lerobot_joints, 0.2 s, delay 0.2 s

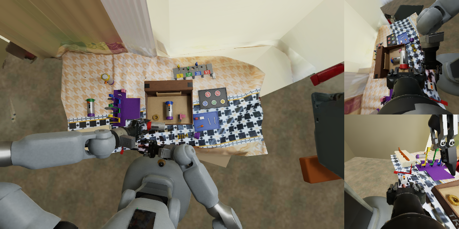R joints -64 69 -11 101 -12 -19 -57, 271 129 21, -3 82 -57, 100 4 0, 46. L joints -39 -34 105 -127 -56 31 -1, 392 78 146, 35 -43 -83, -93 -10 -34, 46. Camera 364 -40 1082, 10 2 -99, 18 -98 0
{"right_j1.pos": -63.9, "right_j2.pos": 68.9, "right_j3.pos": -10.9, "right_j4.pos": 101.2, "right_j5.pos": -12.2, "right_j6.pos": -19.4, "right_j7.pos": -57.3, "right_grip.pos": 46, "left_j1.pos": -39.0, "left_j2.pos": -33.6, "left_j3.pos": 105.4, "left_j4.pos": -127.3, "left_j5.pos": -56.1, "left_j6.pos": 31.3, "left_j7.pos": -0.9, "left_grip.pos": 45}

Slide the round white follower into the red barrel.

{"right_j1.pos": -64.0, "right_j2.pos": 69.8, "right_j3.pos": -11.3, "right_j4.pos": 99.9, "right_j5.pos": -12.6, "right_j6.pos": -18.2, "right_j7.pos": -56.4, "right_grip.pos": 3, "left_j1.pos": -39.0, "left_j2.pos": -33.6, "left_j3.pos": 105.4, "left_j4.pos": -127.3, "left_j5.pos": -56.1, "left_j6.pos": 31.3, "left_j7.pos": -0.9, "left_grip.pos": 0}
